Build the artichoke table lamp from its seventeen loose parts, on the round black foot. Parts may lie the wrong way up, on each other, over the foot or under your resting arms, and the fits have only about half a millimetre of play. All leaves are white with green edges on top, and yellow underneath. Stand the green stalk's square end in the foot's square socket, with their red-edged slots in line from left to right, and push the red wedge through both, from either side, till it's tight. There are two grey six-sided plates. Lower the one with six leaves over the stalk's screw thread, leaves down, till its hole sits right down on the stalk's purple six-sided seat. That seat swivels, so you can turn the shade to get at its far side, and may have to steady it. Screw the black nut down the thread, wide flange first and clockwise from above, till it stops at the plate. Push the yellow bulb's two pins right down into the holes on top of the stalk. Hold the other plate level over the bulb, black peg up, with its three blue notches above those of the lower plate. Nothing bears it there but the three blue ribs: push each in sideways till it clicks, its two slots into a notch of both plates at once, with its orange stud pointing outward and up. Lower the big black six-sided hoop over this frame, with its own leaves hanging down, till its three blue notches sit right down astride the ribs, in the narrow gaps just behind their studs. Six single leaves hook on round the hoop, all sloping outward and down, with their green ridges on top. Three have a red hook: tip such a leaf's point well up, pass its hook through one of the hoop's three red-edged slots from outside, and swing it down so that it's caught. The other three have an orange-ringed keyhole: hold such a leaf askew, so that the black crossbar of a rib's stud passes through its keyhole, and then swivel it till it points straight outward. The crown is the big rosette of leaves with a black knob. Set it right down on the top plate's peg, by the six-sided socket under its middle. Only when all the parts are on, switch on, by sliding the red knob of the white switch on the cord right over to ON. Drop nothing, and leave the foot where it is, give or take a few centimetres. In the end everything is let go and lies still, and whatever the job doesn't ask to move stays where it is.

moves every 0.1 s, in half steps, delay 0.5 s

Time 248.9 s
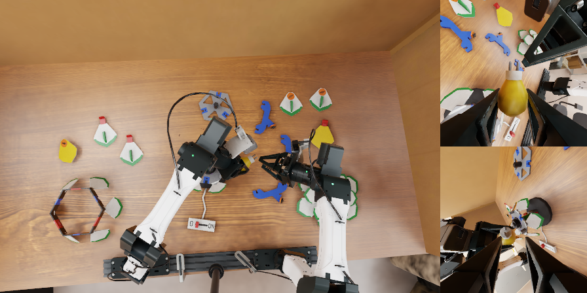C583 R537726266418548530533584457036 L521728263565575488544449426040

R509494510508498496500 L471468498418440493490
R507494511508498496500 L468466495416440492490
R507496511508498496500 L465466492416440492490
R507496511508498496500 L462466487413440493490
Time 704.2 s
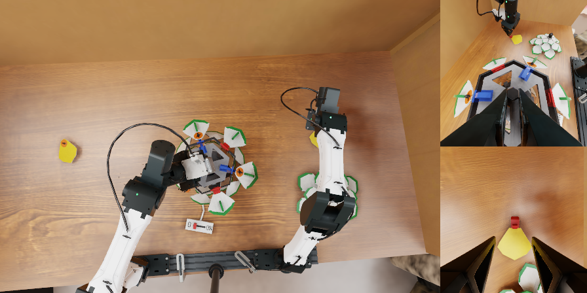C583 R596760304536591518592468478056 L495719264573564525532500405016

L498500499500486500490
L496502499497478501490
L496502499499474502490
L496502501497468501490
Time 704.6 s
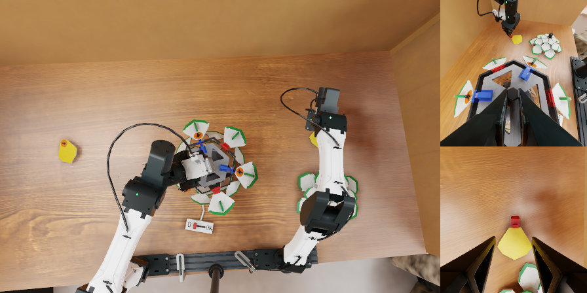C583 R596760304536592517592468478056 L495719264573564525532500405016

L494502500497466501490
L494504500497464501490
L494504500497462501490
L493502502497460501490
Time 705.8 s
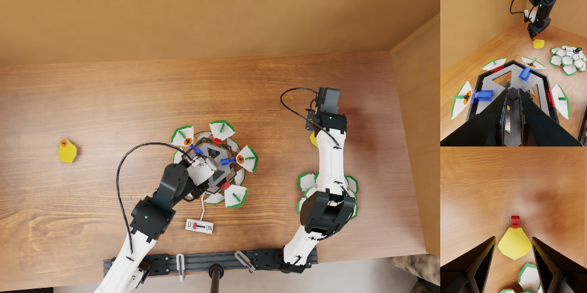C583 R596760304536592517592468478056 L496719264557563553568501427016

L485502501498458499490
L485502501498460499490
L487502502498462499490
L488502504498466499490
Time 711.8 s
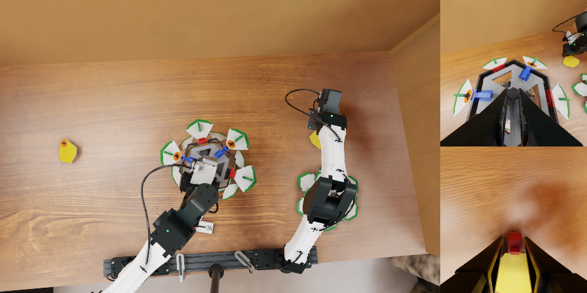C583 R602775307536592516592468477026 L494719265522564574596500472016

R501494504
R502494505
R503494503
R503494503
R503494503
R503494503
R503494503
R502494505
R502494505
R502494505
R502494505
R502494505
R502494505
R502494505
R502494505
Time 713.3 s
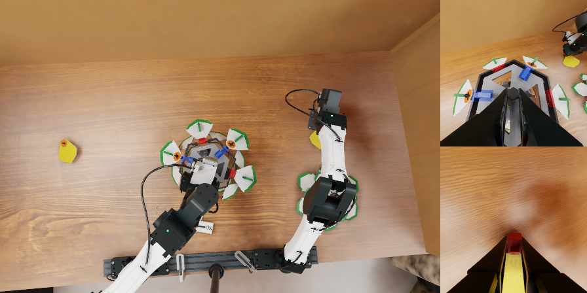C583 R602775307536592516592468477019 L494719265522564574596500472016

R503494503
R501496503
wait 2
R500486500 L500500500500500500526
R498474499 L499500497500500500526
R486442491507504509490 L501498498500500500520
R476412485516508516490 L502490501
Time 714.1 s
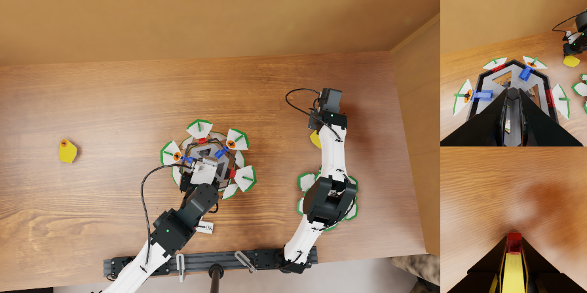C583 R602775307536592516592468477019 L494719265522564574596500472016

R445390468534516537490 L502488501
R420368455551524554490 L502488501
R400370442559528567490 L502482494505500498500
R394384433560530576490 L498476487
R388402427557530581490 L493460470
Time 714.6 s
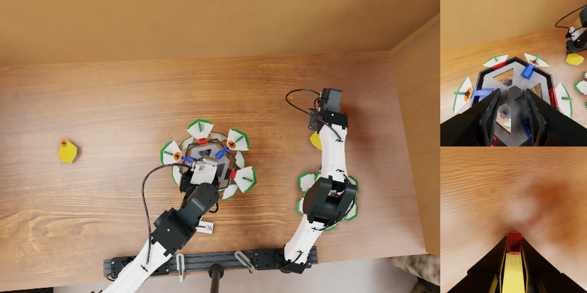C583 R601774304534593512592469477019 L494721264521566573596501472041

R382408425553528584490 L488446456504500495500
R380404426553528586490 L494426449494508481500
R380402424552526588490 L504410451485512465500
R381400421552526588490 L524406462470522447500
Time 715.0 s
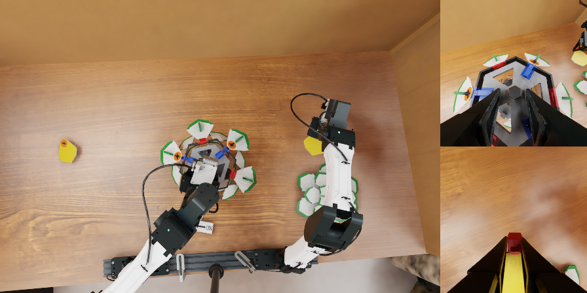C583 R590755296514593535592501461019 L494721264520566573596502472041

R383404417549524589490 L538406471458528432500
R383410415547524590490 L547414474453532429493
R382414414543522589490 L559428470450536430493
R380420412541520590490 L561436464447538433492
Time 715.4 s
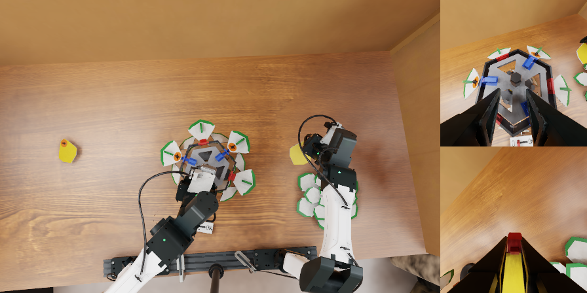C583 R575742285489578561577545455019 L491717255521572567595501469041

R390424413539520590490 L557430463448538431495
R406430417537524589490 L555420464450538430500
R423436424533530588490 L551416463450538430500
R450450438526534577490 L546418465458534437500
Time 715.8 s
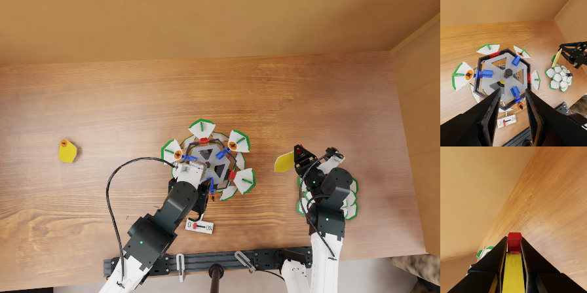C583 R559725273476546586546583468019 L493707253546576546588467466035

R475462451521538569490 L538424469467530442500
R499478466514538551490 L531430473477524452500
R509490474510534539490 L522436478481520457500
R515498480507530528490 L516442484487516466500
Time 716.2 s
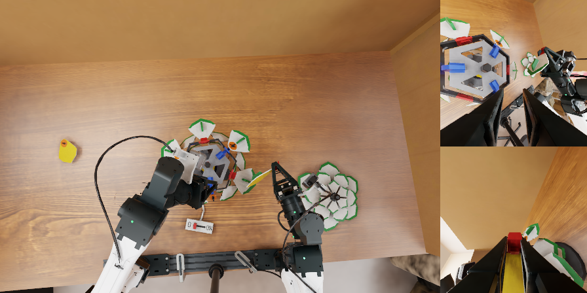C583 R540711261467513593512599491019 L498702250568571518573439470030

R510502482505522521490 L511448487491512471500
R506514487502516513490 L508454490496510475500
R502516488501512509490 L505456491498510476500
R498514489502508507490 L505460493499508478500
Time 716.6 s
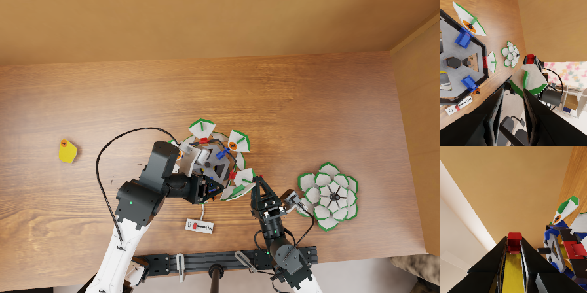C583 R528700252477486596476597509019 L503696247584555495553417479030

R494514487502506505490 L506462496500508481500
R495518490 L503464497501506484500
R498520493 L503466499505504485500
R500520494498500493490 L501470498507504486500
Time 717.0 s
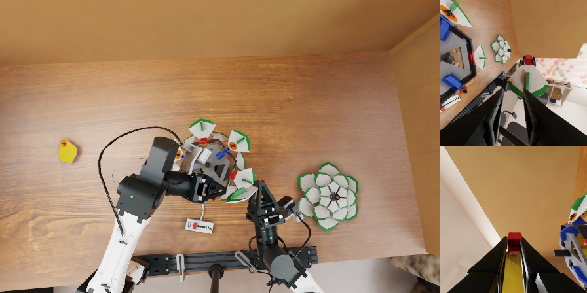C583 R528696250488479597465592516019 L504693245587547487545412484030

R496516492500498494490 L501470498506504487500
R494516494500496494490 L500472500506502487500
R494516494500496494490 L500472500506502487500
R494516494499494496490 L498472499506502489500
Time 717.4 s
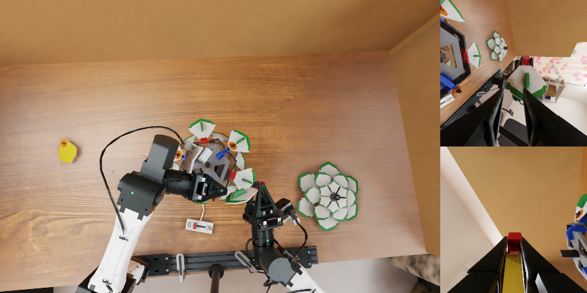C583 R528696249493477597462590519019 L505692245588544485542410486030

R494516494499494496490 L498474499506502489500
R494516494499494496490 L498472499506502489500
R494516494499494496490 L498472499506502489500
R494514494499494496490 L498472499506502489500
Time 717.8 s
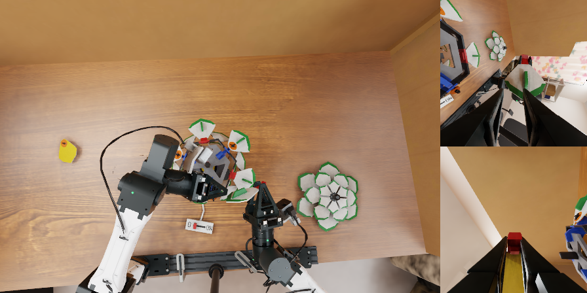C583 R528696249494477597462591519019 L505692245589543484541410486030

R494514494499494496490 L500472500506502489500
R494514494501494496490 L500472500506502487500
R494512494501494496490 L501476498506502489500
R494512494501494496490 L501480498505502491500
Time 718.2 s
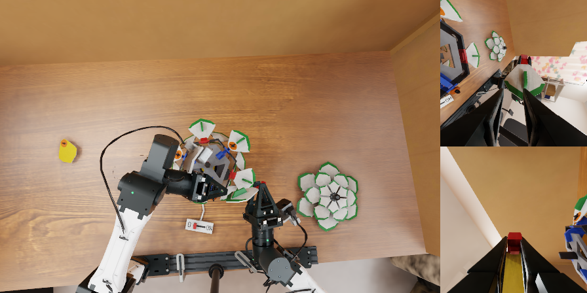C583 R528696250494478597463591519019 L505692245589543484541410486030

R494512492501494496490 L499482497505502493500
R494512492501494496490 L499482497505502493500
R494512494501494496490 L498482499505502493500
R492514493501494496490 L498482499505502493500
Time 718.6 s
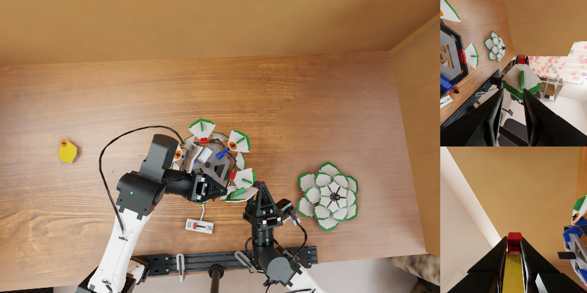C583 R528697250494478597463591518019 L505691245589542484540410485030

R494512494501494496490 L500482500505502493500
R494512492501494496490 L500482500505502493500
R494512492501494496490 L500484500505502493500
R494514494501494496490 L501484498505502493500
R494514494501494496490 L500484500505500493500
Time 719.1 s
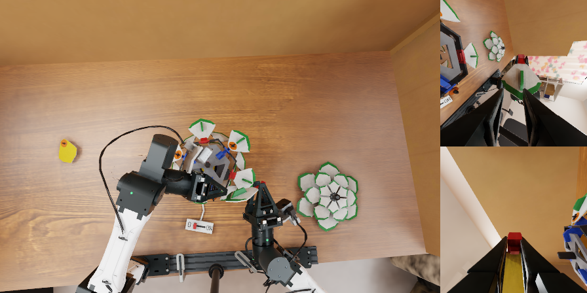C583 R528697250494478597463591518019 L505691245589542484540410485030

R494514494501494496490 L501484498505500493500
R494514492501494496490 L501484498503500492500
R494512492501494496490 L499486496502500494500
R494514494501494496490 L499486496502502494500
R494514494501494496490 L499486496502502494500
R494514494501494496490 L499486496502502494500
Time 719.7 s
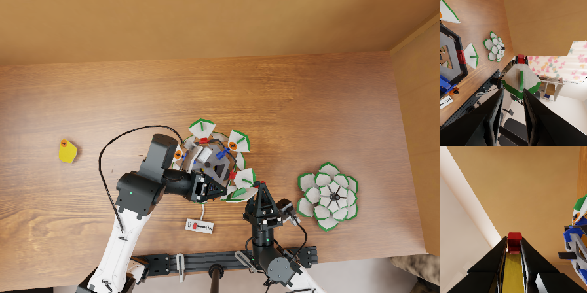C583 R528696250494478597463591518019 L505691245589542484540410484030

R494512492501494496490 L499484497503502492500
R494512492501494496490 L499484497503502492500
R494512494501494496490 L499484497503502492500
R492514493501494496490 L499486497503502492500
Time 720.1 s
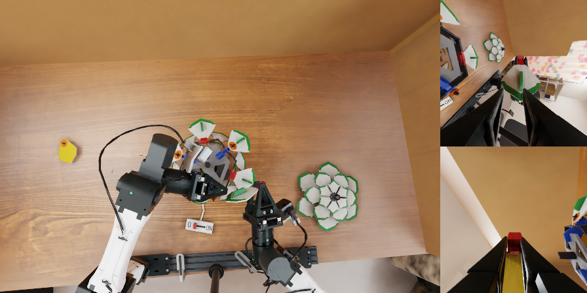C583 R528696250494478597463591518019 L505690245590542485540410484030

R494512494501494496490 L499486497504500495500
R494514492501494496490 L499486497504500495500
R494514492499494496490 L499486497502500494500
R494514494499494496490 L499486497502500494500
R492514493499494496490 L499486497502500494500
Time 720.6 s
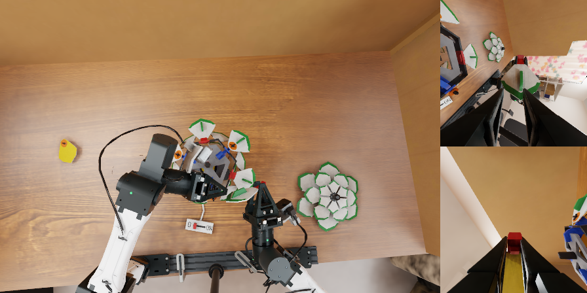C583 R528696250494478597463591518019 L505690245590541484539409484030

R494512494501494496490 L499486497502500494500
R494512494501494496490 L499486497502500494500
R494512494501494496490 L499488497502500494500
R494512494501494496490 L499490496
R494510492501494496490 L498492493
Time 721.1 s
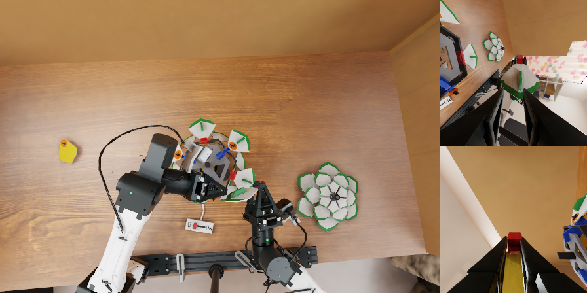C583 R528697250494478597463591518019 L505690245590541484539409484030

R494510492501494496490 L498494493
R491510495501496496490 L498494493
R491510495501496496490 L498494493
R494510494501494496490 L498494493
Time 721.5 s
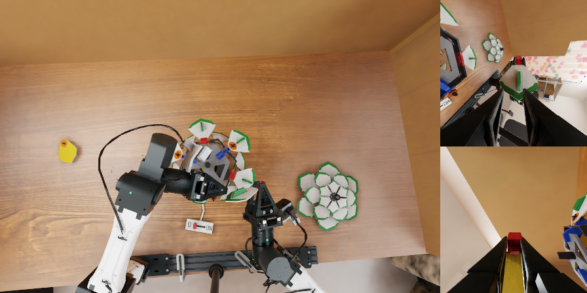C583 R528697250494478597463591518019 L505690246590540485538409484030

R494510494499496496490 L498494493
R494510494499496496490 L498494493
R493510495499496496490 L498494493
R493510495499496496490 L498496493
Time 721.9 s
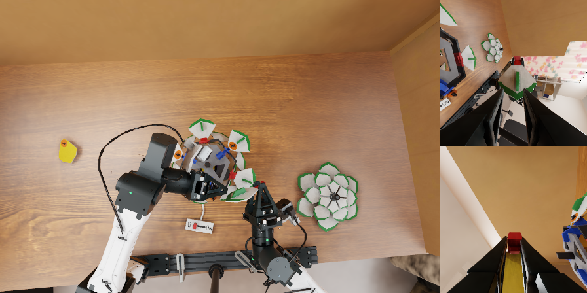C583 R528697249494478597463591519019 L505689246590540485537409484030

R493510495499496496490 L499500496
R494510494499496496490 L500504500
R494510494499496496490 L500506500
R493510495499496496490 L500506500
